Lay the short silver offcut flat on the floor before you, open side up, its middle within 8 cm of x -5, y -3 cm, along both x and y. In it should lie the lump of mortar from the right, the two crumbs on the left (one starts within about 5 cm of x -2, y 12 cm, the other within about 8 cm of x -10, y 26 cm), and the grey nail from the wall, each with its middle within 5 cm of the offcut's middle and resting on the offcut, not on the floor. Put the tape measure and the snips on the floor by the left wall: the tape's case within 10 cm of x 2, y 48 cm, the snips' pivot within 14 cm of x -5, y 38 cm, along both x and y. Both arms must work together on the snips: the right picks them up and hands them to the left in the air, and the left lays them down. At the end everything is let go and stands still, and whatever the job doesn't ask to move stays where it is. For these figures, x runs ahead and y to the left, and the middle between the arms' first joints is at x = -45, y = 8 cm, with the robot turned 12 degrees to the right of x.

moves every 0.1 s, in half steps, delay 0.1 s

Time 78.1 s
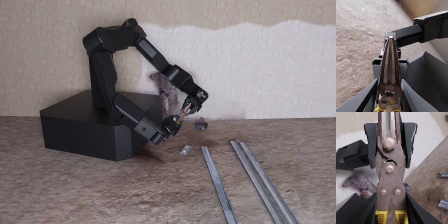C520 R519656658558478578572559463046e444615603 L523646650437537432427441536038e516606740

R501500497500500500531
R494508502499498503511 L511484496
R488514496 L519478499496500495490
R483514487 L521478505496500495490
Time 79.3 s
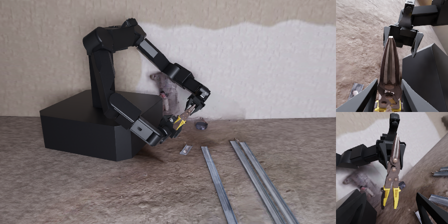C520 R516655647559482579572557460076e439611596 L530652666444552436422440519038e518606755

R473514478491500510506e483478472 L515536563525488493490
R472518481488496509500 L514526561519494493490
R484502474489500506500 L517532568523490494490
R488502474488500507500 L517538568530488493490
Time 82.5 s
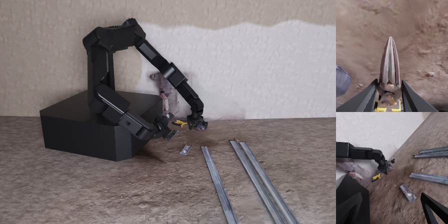C520 R508655633561513578561554443091e429597582 L543711740483597515426497433038e512609773

L516524522506498500490
L514512516505496496490
L506506511505496496490
L502502510504500499514
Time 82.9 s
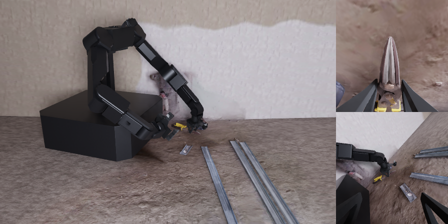C520 R508655633561513578561554443091e429597582 L544715741482597516427498431038e512611768

L499502509504500500509
L500500511504500500538
L501500508502500499530
L502492510502500499517
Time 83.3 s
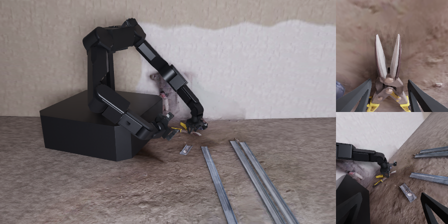C520 R508655633561513578561554443091e429597582 L544715741482597517427498431073e512611768

L500484513
L502468510
L506456523
L509446518502498499505
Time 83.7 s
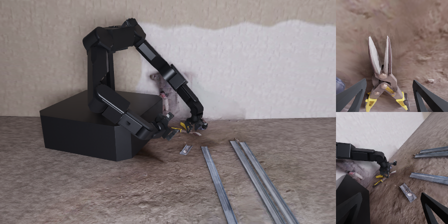C520 R508655633561513578561554443091e429597582 L543710739483597518426500433074e512610771

L505448502500498500505
L502462489
L504472488497500499508
L508474497499496498508
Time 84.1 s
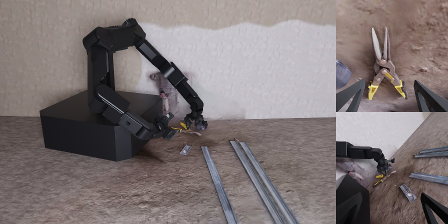C520 R508655633561513578561554443091e429597582 L542704736482597519425499434081e512608775

L512474498501496497505
L515476499
L515480501
L515482499499496498505
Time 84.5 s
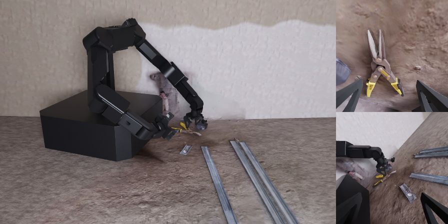C520 R508655633561513578561554443091e429597582 L542701734482596520426500433086e512607775

L511484496499498498505
L512484493
L512482491
L512486498e513484500
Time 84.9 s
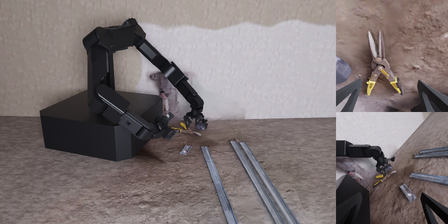C520 R508655633561513578561554443091e429597582 L542699733482596520426500433090e513607775

L512490498e511486500
L514490508
L506496511
L504498511
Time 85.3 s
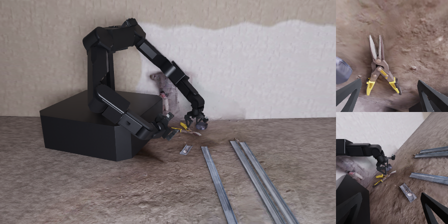C520 R508655633561513578561554443091e429597582 L543698731483597518427499432090e514606775

L504498511
L503498508
L503498508
L505498507
L503498508
L505498507
L505498507
L503498503
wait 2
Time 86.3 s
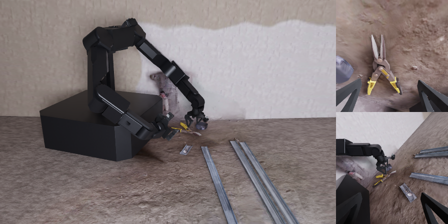C520 R508655633561513578561554443091e429597582 L544698732483597518427500432090e514605775

hold
hold
hold
hold
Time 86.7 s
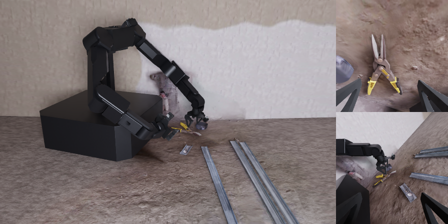C520 R508655633561513578561554443091e429597582 L544698732483597518427500432090e514605775

hold
hold
hold
hold
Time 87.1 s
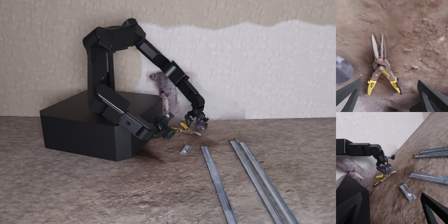C520 R508655633561513578561554443091e429597582 L544698732483597518427500432090e514605775

hold
hold
hold
hold
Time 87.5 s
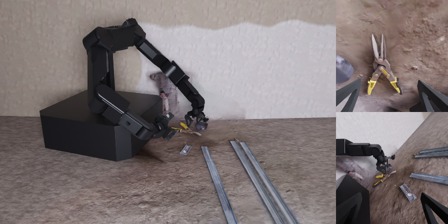C520 R508655633561513578561554443091e429597582 L544698732483597518427500432090e514605775

done
